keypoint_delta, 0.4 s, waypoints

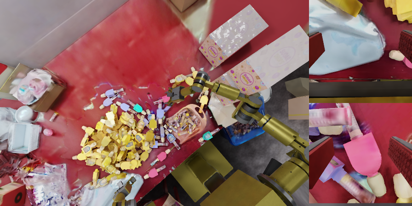R 84 1237 158, -43 90 -5, 7 8 99, 64. L -180 1177 -407, 0 100 -1, 76 1 66, 83. Camera 1304, 0 100 10, 100 0 0

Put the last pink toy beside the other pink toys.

R493539502498498494499500503 L500500500500500500500500500
